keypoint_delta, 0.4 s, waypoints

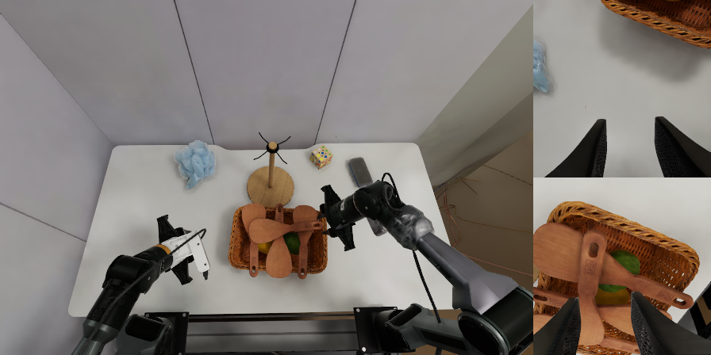R 165 717 231, -23 97 7, 30 14 -94, 35. L -192 712 181, 18 86 48, 37 40 -84, 35. Camera 915, 1 89 46, 100 -1 0

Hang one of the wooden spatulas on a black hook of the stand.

R472512524506502492483494496 L501499502502498506506501498
